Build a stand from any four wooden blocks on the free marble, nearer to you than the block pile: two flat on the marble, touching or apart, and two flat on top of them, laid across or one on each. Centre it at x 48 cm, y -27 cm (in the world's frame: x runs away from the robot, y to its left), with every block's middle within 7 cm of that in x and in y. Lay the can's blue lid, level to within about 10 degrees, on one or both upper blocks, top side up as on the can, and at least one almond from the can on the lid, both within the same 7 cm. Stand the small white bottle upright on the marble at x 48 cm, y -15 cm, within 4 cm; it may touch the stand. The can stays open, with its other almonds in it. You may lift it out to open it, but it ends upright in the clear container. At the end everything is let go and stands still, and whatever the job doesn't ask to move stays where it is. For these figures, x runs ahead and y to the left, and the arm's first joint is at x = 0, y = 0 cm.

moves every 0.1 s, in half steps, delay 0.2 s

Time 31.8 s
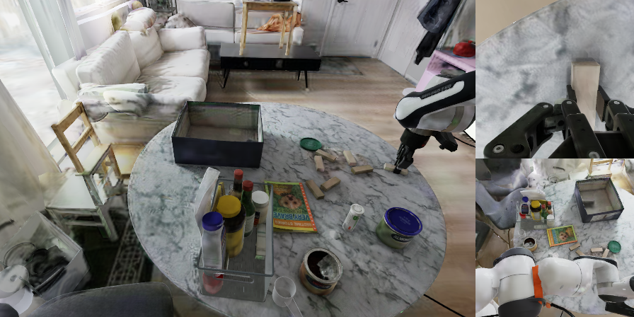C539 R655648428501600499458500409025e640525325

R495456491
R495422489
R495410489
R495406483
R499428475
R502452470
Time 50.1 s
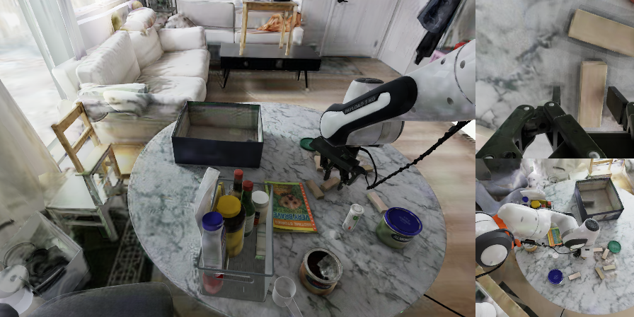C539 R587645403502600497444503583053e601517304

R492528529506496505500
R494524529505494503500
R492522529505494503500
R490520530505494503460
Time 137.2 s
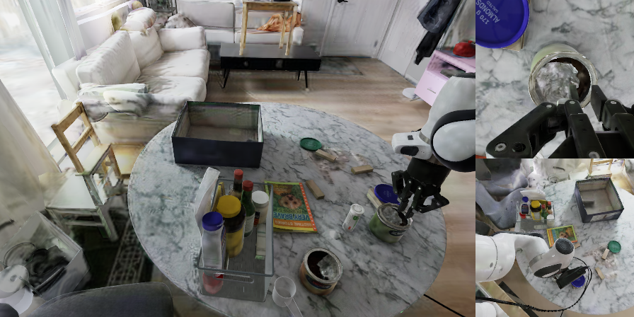C539 R615626359504600492536491407020e636484277

R496502501
R496500499
R496500499
R494500500
R494500500
R496500501
R496500501
R496500501
R496500499
R496502499
R496502499
hold
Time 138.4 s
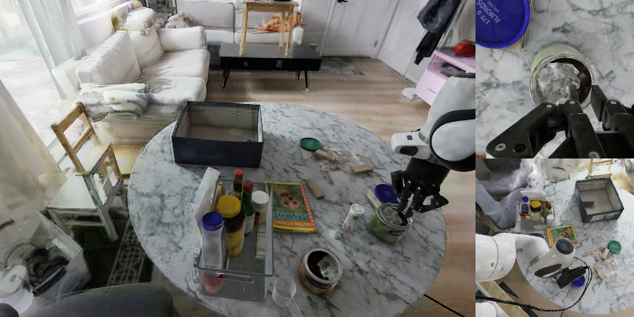C539 R615626359504600492536491407020e636484277

R496514499
R496526499
R498538499
R499546502
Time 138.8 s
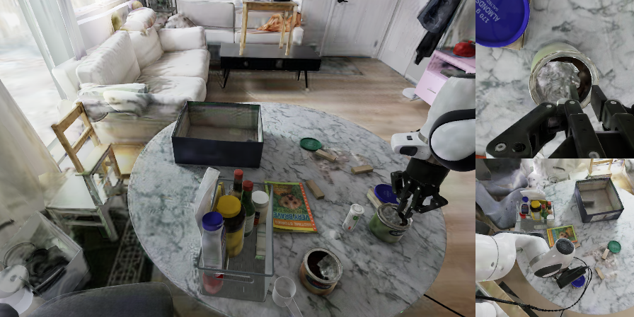C539 R615626358504600491536490407020e636484278

R498538507
R498536509
R498532509507500502500
R498524509507500502500
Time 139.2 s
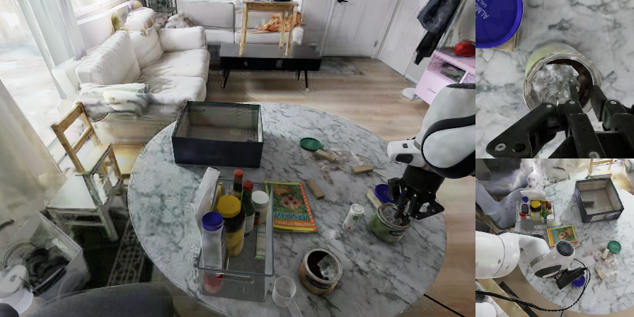C539 R615631357504599489535488407020e633485281

R500524506
R501524504
R501520504
R501520502
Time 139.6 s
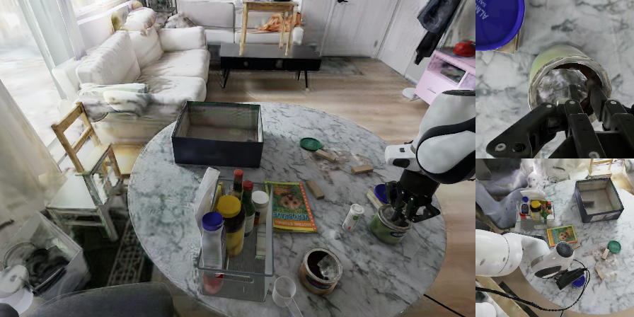C539 R615634358504599490536489407020e632486283

R501520502
R501518502
R501518502
R501516502
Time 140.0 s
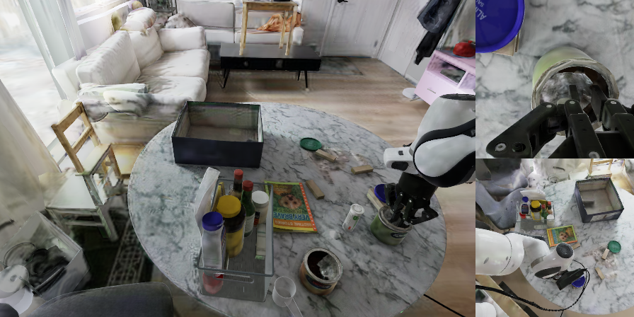C539 R615636358504599490536489407020e631487284

R501516502
R501516502
R501516502
R500516500
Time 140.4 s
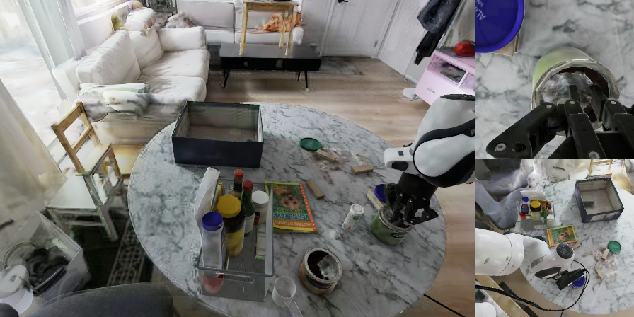C539 R615636358503599490536490407020e631487284

R502516499
R501516498
R501516498
R503514497
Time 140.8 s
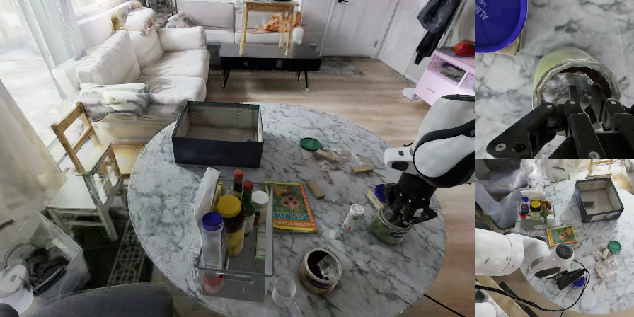C539 R614637358503600491536491407020e631487284

R503514497
R503514497
R503514497
R503514497
R501504498502500499480
R500492500502500499480
R499484498502496499484
R500474500500494500494
R498474499501482502500
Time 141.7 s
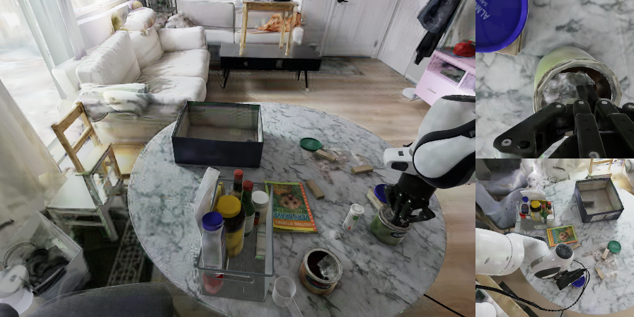C539 R614637358503600491536491407006e631487284

R498474499501470504500
R497472497502460506500
R497472497502454506500
R496474495504452507500
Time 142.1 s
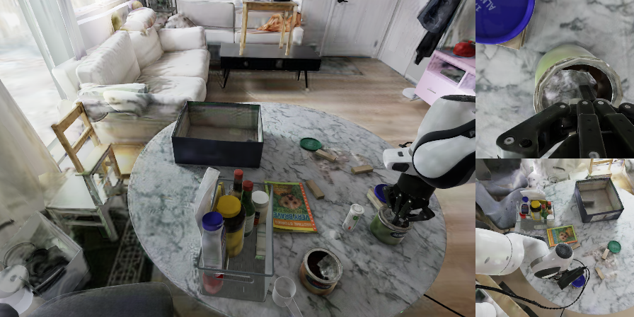C539 R614637358503600491542491410000e631487284

R496476493504450507500
R495476491505448509500
R497478488505448509500
R497478488505450509500
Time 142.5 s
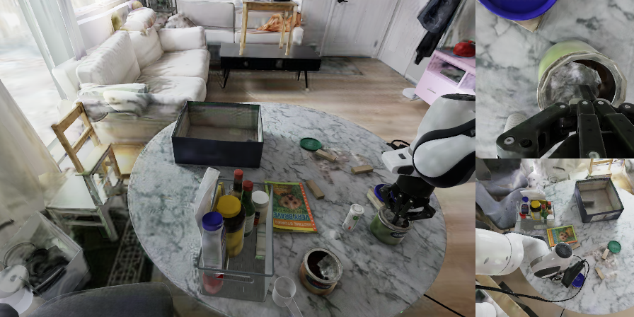C539 R613636359502600492565493424000e631487284

R496480487503450512500
R497480488503456510500
R497480490505462509500
R497486490504474507500
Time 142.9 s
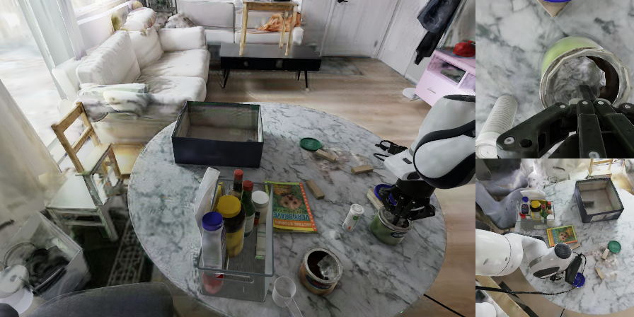C539 R612636358500600493583496444000e632487284

R497492490504486505500
R499492490503494503500
R500496494
R503500495
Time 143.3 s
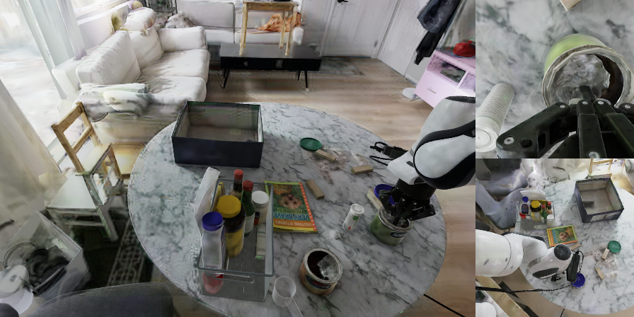C539 R612637358499600493589498455000e632487284

R503504495
R503508495
R503510495
R503514495
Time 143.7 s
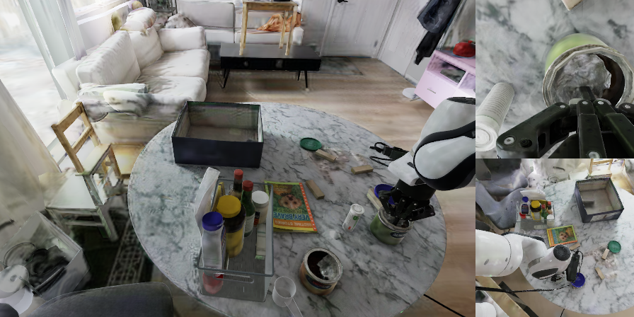C539 R611637358498600494590499456000e632487284

R505514494
R505514494
R506512492
R506512492
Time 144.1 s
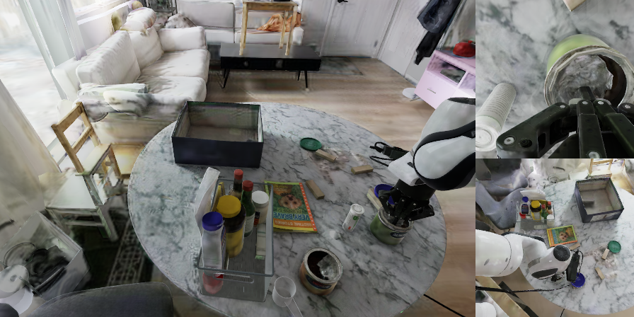C539 R611637358497600494590500456000e632487284

R506512492
R506512492
R506512492
R506512492
R508512491
R507512490
R507512490
R507512490
R507512490
R507512490
R507512490
R507512490
R507512490
R507512490
R507512490
R507512490
R507512490
R507512490
R507512490
R507512490
R507512490
R507512490
R507512490
R507512490
R507512490
R507512490
R507512490
R507512490
R507512490
R507512490
R507512490
R507512490
R507512490
R507506494501500498500
R507500496
R510502499505500496500
R513502502507500496500
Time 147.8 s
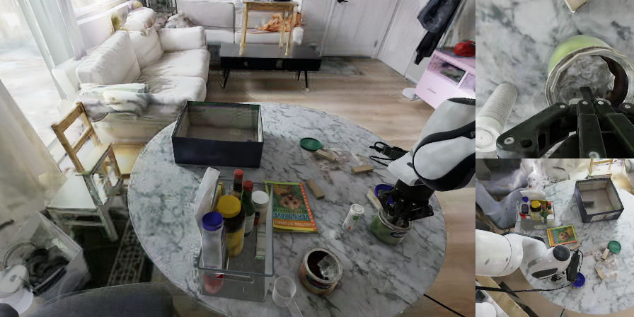C539 R611637358497600495590500456000e632487284

R513504502507500494500
R513506502507500494500
R513510502507500494500
R513512500505502494500
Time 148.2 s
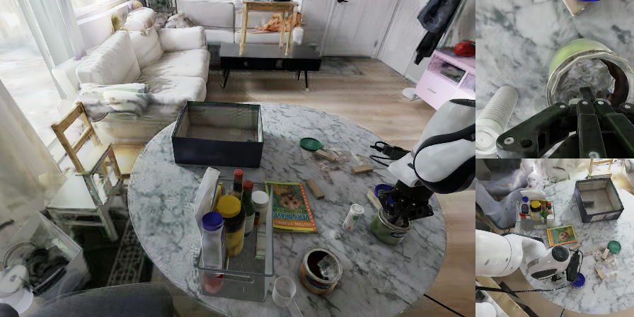C539 R611637359497600497590501456000e632487284

R512510497502502493500
R510504499503502495500
R510504499
R510504499
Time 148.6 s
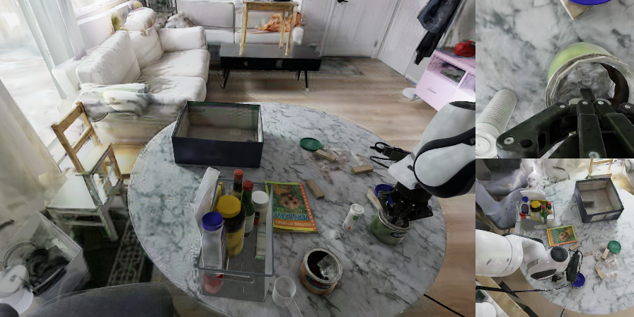C539 R612638360498600499590501457000e631487285

R510504499
R510504499
R510504499
R510504499
R510504499
R510504499
R510504499
R510504499
R510504499
R510502499503502495518
R512502499503502495518
R514502498501502496524
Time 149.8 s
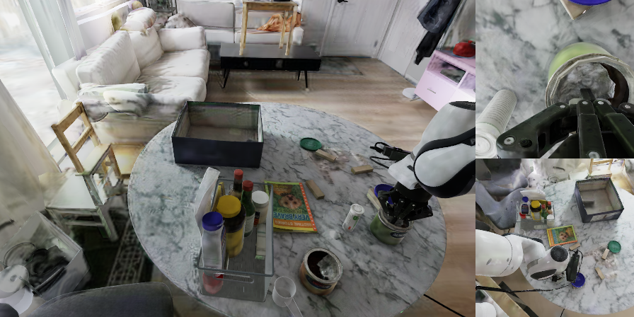C539 R612638360498600499590501457002e631487285

R516502497501502496514
R517502501501502496506
R518502505
R522502510502502493500
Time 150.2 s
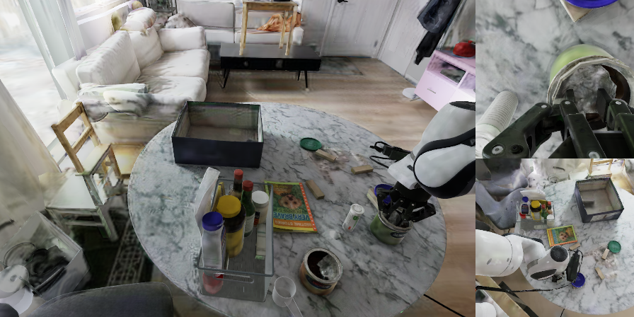C539 R612638360498600500590502457028e631488285

R523502516506502492500
R525502520513502488500
R525502522521504486500
R518502513518504489500
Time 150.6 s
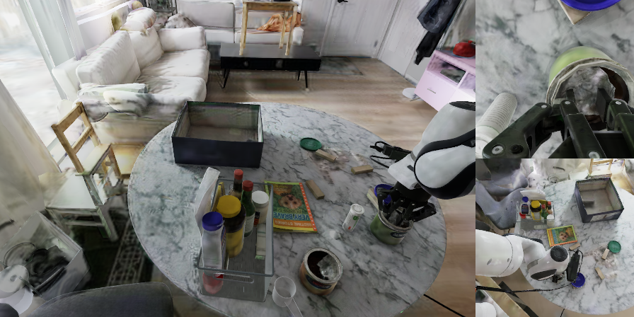C539 R612638361498600500590502457028e631488285

R511502503512504492500
R510502499507502496500
R510502499505502496500
R510502499503502497473
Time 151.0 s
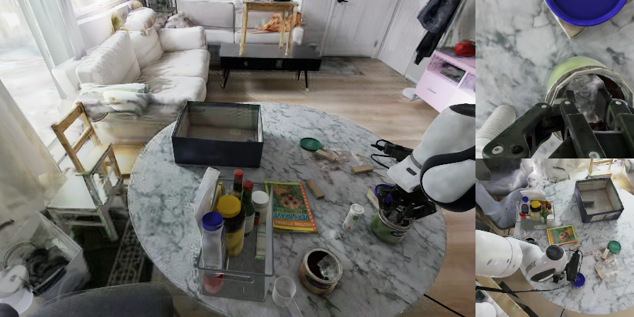C539 R614638364503600508590501457028e631488285

R510502499503502497473
R508500498503502497477
R508500498503502495483
R508500498503502495483
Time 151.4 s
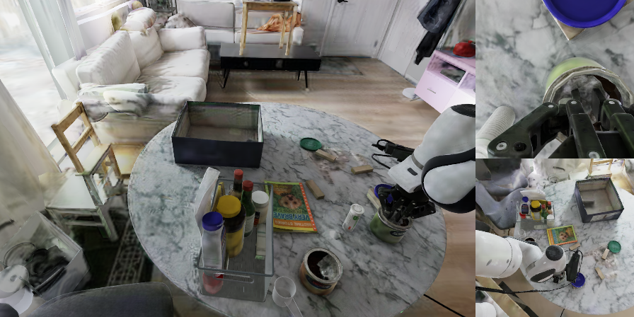C539 R614638364503600509590501457018e631488285

R508500498501502498483
R508500498
R508500498
R508500498
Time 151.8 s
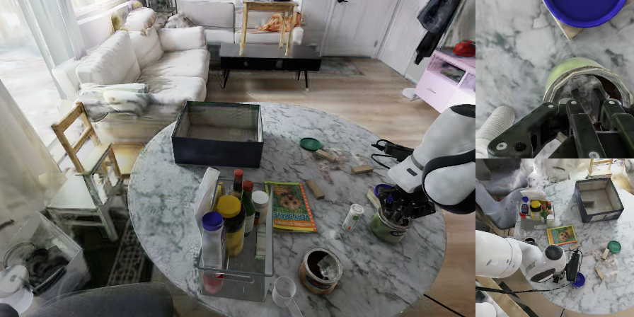C539 R614638364504600509591501457018e631488285

R508500498
R507490496
R505480496
R504462493
R502442491
R499416488
R495396483
R494398481
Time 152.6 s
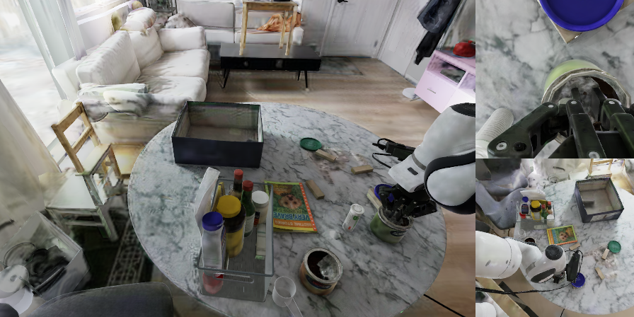C539 R615637364505599510590500457018e632487283

R496410478
R498434478
R500456479
R501470483
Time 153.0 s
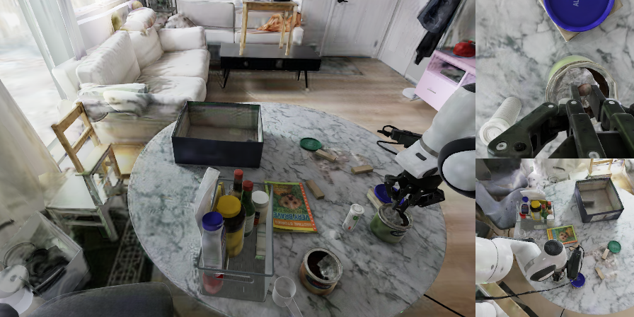C539 R614626364504599510590501457018e636483277

R502476485
R502476487
R501476489
R501476489
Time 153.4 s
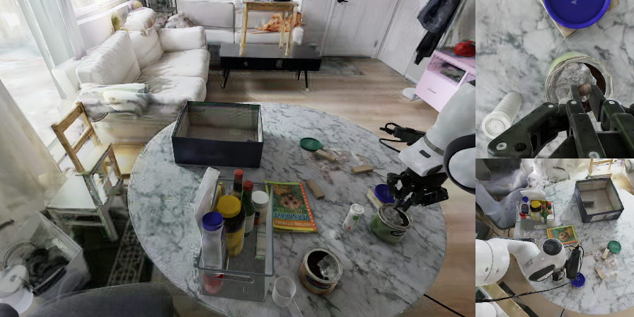C539 R614625363504599510590501457018e638483274

R501476489
R501476489
R501476489
R501476489
R500476492
R500480494
R500488494
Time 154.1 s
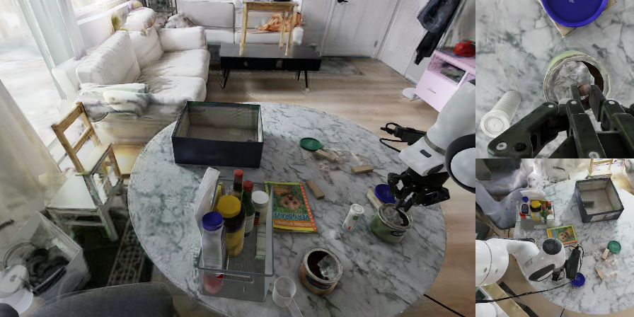C539 R614624363504599509590500457018e638482274

R501496496
hold
hold
hold
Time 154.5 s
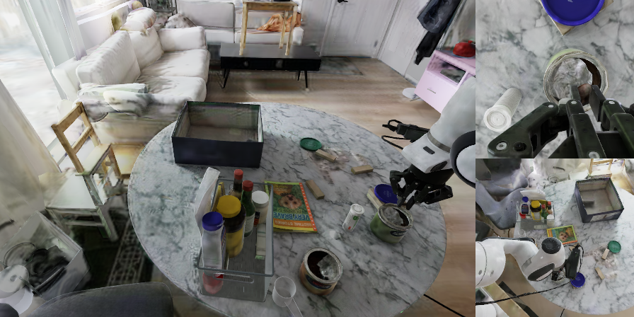C539 R614622362504599510590500457018e640482272

hold
R501500504500506500490
R504500505500512500490
R506500515500524500490
R509500522498534501490
R511500532499542502490
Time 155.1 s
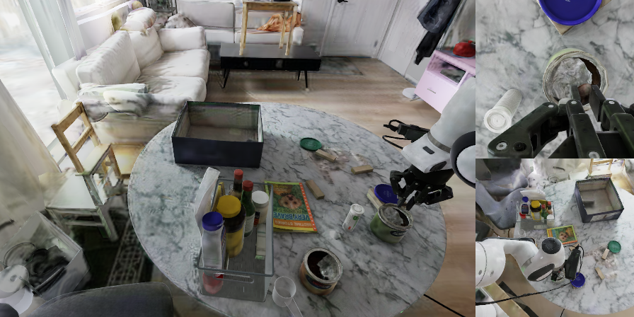C539 R615622362504599509588500453017e640482272

R512502542499548502490
R512506547499552502490
R512510549497554503490
R510514549497556505490
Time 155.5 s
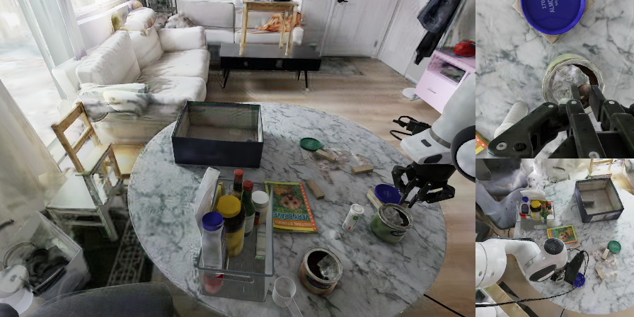C539 R617621364505599509577502436017e640482272

R511514551497556505490
R511514551495556506490
R511514551495554504490
R511514553495554504490
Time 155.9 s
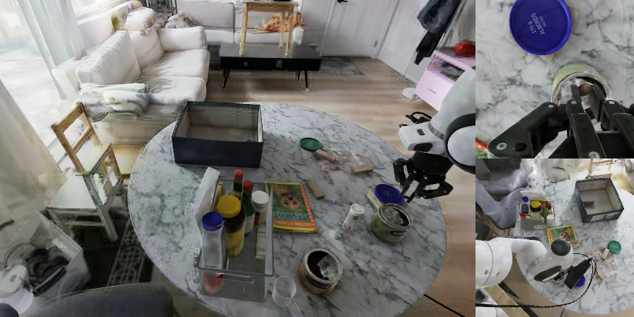C539 R619621368505600507556503417017e639483275

R509514554497554503490
R509516552497556505490
R509516552497556505490
R508516550497556505490
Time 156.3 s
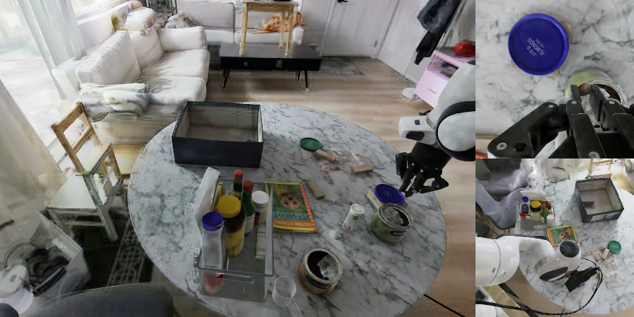C539 R621621373505600504532503405017e637484279

R508516550497556505490
R508518548497554505490
R507520544495554506490
R506522542495554506490
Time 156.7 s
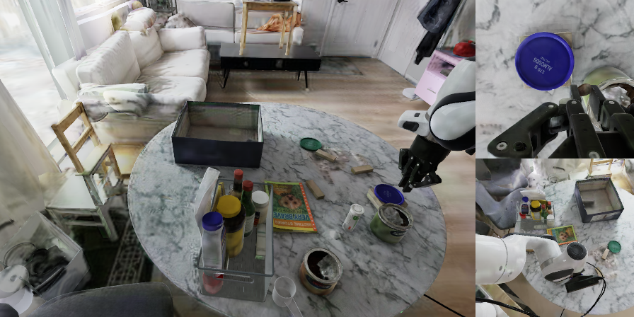C539 R623621378503600503504503400017e635486282

R504522541495556506490
R503526539497552505490
R502528537497548503490
R505544540497534503490
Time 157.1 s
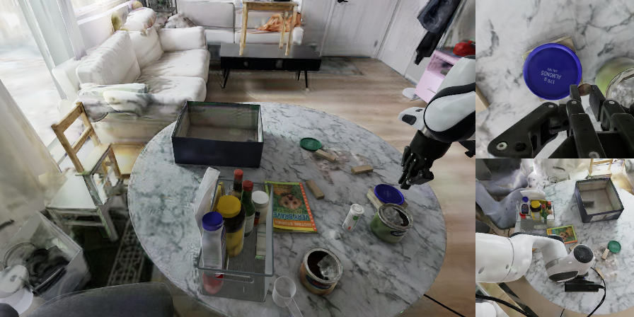C539 R624622381501600501477501403017e634487285

R506554542499520502490
R505554540498510501490
R502556537
R497554534
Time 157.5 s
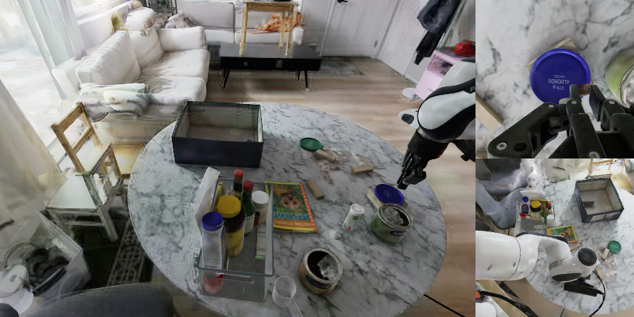C539 R626625383501600500461500408017e632489289

R494548531
R494546529
R493542527
R493540525504498505490
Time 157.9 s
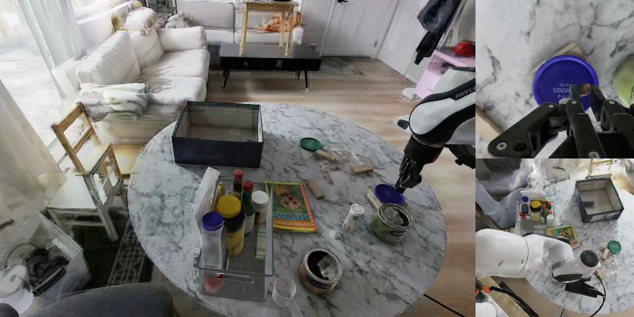C539 R627630385502600498459499409017e630492293

R493538525504498505490
R493538525504498505490
R493536527505496503490
R493534525505496503490
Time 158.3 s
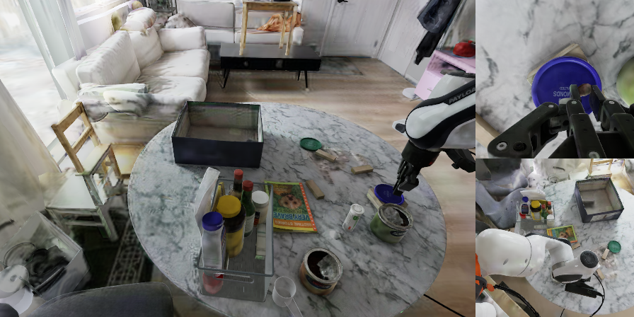C539 R627633385502600498459499409017e629493294

R493530525505496503490
R493526525503496503490
R493522525503498503490
R492522523504498505490
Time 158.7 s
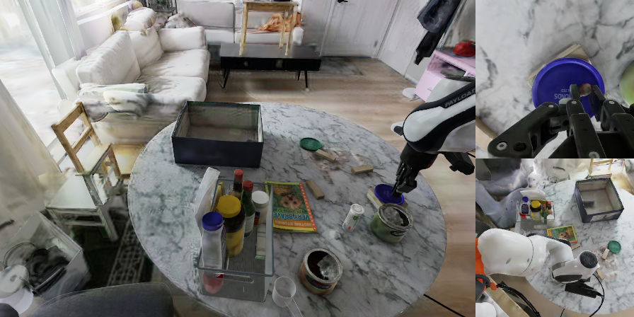C539 R627635385502600498459499409017e628494295

R494522523504498505490
R494522521503498503490
R494522521
R494522521503496503490
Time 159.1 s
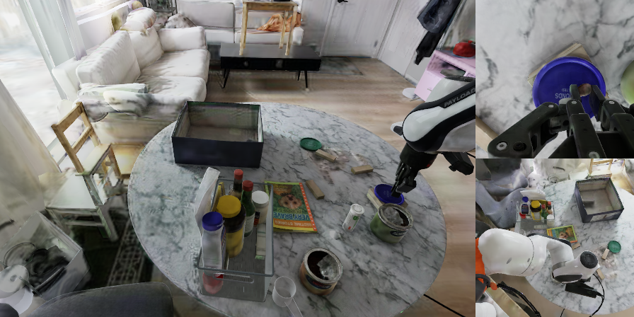C539 R626635385502600498459499409017e628494296

R494522521503496503490
R494522521503496503490
R494520521503496503490
R494520521
R495520520
R497516518
R497514518
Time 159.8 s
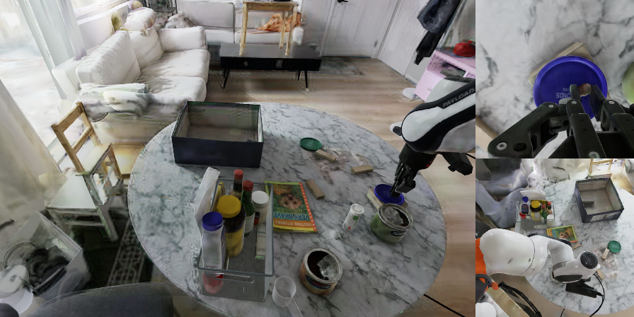C539 R626635386501600498459499409017e628494296

R496514516
R494514516
R494514514
R496514514
R496514516
R496514516
R496514516
R496512516
R496512514
R498512513
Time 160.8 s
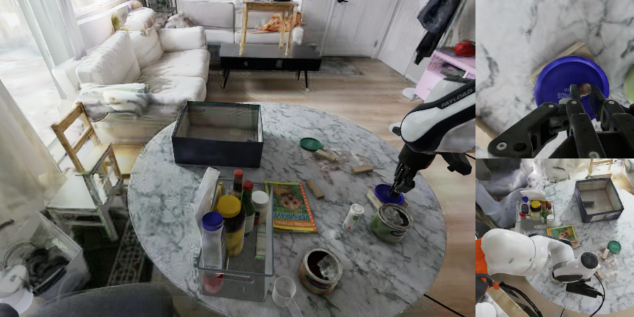C539 R626636386501600498459499409017e628495297

R497510511
R496508509
R496508509
R496508509
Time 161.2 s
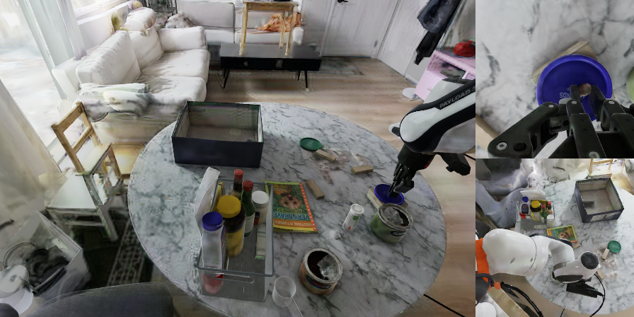C539 R626636387501600499460499408017e628495297

R496508509
R498508509
R498508509
R498508507
R498506507
R497506505
R497504505
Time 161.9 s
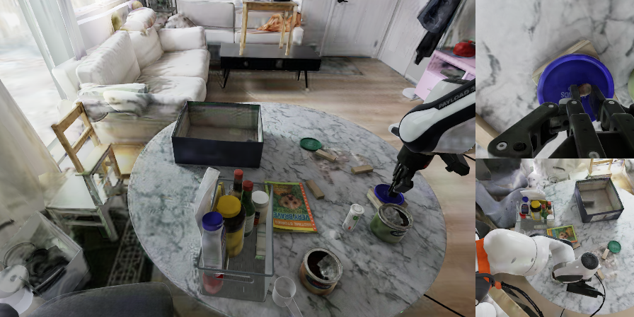C539 R626637387501600499460499408017e628496298

R499504504
R499504504
R499504504
R499504504
R499504504502500501514
R499504504502500501512
R499504502500500500512
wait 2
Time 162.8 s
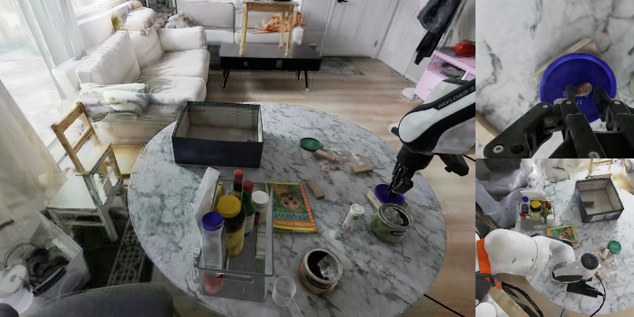C539 R626637388500600500460500408028e628496298

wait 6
R499486498
R501472498
R497438488
R494404479
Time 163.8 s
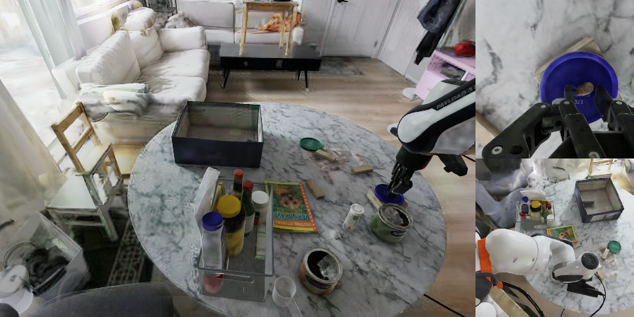C539 R626637388500600500460500408029e628496298

R478400452
R463410430
R455434409
R470462417
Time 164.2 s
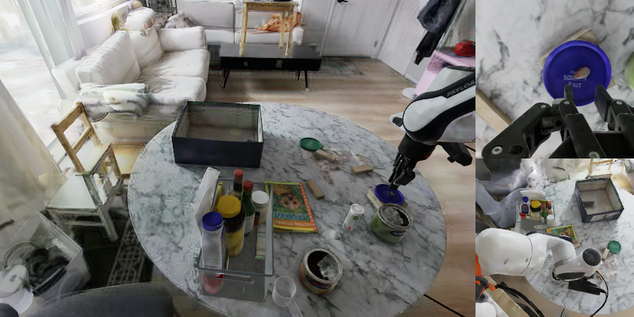C539 R623628389500600501461501408029e630493294

R476476419
R483484426
R484486432
R483486436
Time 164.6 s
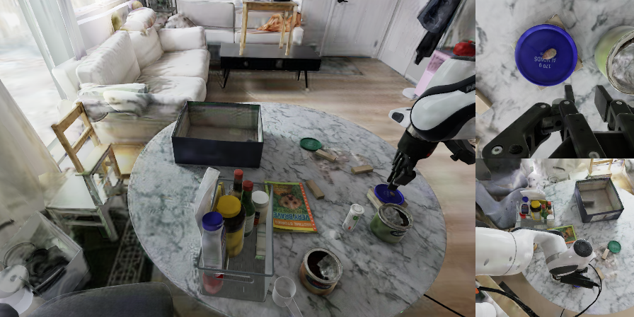C539 R616623381499600500461500408029e632488286

R484486444
R488486451
R495488462
R496488464
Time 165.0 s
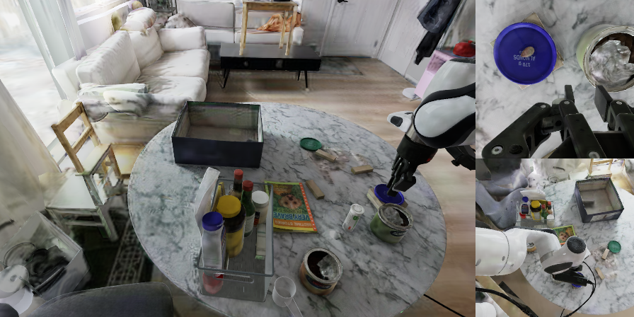C539 R613622375500600499461499408029e633486283

R496490466
R494490464
R491490463
R492490467
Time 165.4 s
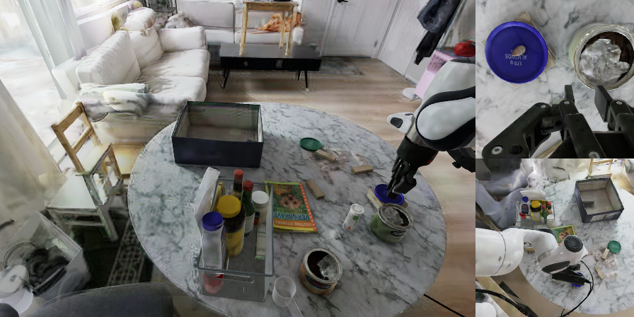C539 R612622373500600499461499408029e633486281

R496490472
R499490475
R502490479
R505492480
